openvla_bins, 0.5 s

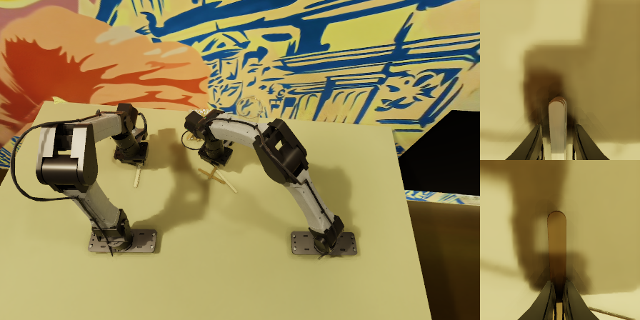R -83 14 1024, -1 48 88, 90 39 -21, 8. L -360 10 1014, -3 48 88, 100 3 2, 23. Camera 925, 2 -47 -88

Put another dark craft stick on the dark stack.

130 110 106 138 114 126 15 133 107 111 151 135 141 62
